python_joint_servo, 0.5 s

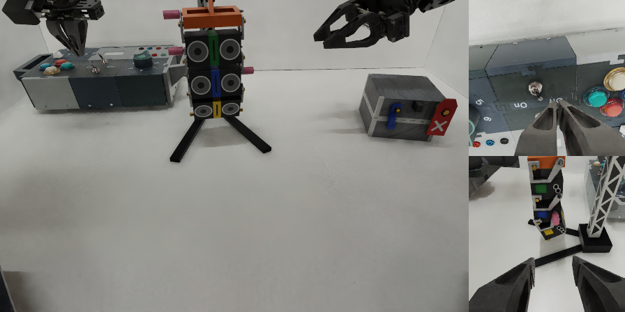R joints -7 30 12 -117 -86 46, 393 -148 179, -16 92 -36, 99 17 0, 35. L joints 5 29 -6 -1 58 -168, 505 341 134, 15 1 -99, 12 99 3, 0. Camera -108 0 315, 79 2 -61, 1 -100 -2
right.servo_j([-0.129, 0.528, 0.203, -2.036, -1.503, 0.796])
right.gripper.move(0.035)
left.servo_j([0.088, 0.502, -0.104, -0.014, 1.009, -2.928])
left.gripper.move(0.000)

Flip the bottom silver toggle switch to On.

right.gripper.move(0.036)
left.servo_j([0.096, 0.530, -0.097, -0.035, 0.984, -2.902])
